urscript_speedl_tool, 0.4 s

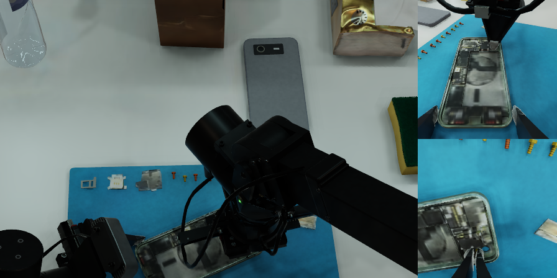R 63 841 299, -1 100 0, 97 1 24, 4. L -55 848 271, 83 41 38, 42 0 -91, 73. Camera 860, 2 88 47, 100 -2 0

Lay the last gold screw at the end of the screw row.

speedl(in_tool([0.000, 0.002, -0.038, 0.00, 0.00, 0.00]), a=5) # right
rq_move(255) # right
speedl(in_tool([0.000, 0.000, 0.000, 0.00, 0.00, 0.00]), a=5) # left
rq_move(73) # left
